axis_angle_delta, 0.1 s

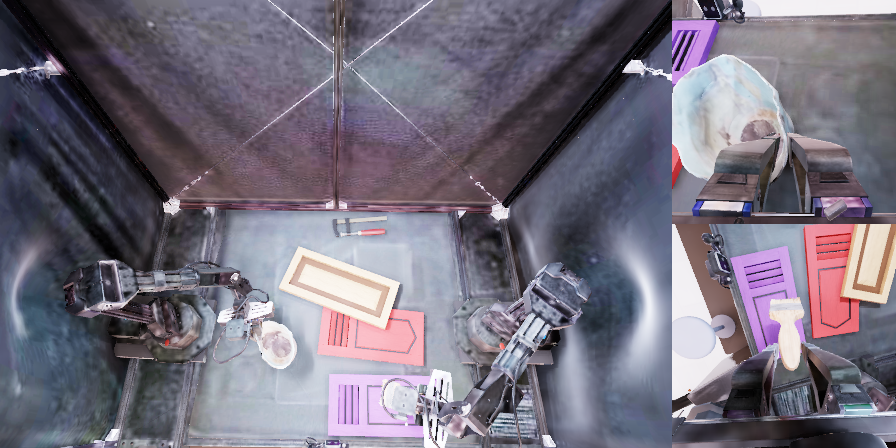R -203 -193 258, 14 29 -95, 98 -20 9, 27. L -37 221 100, -60 -22 -77, -16 98 -15, 5. Camera -217 4 1241, 43 0 -90, 1 -100 1

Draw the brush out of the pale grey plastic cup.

right position: 1.5 2.4 1.1; rotation: 0.17 0.82 0.54 2.6; gripper: 1.6
left position: 0.0 0.0 0.0; gripper: 0.3
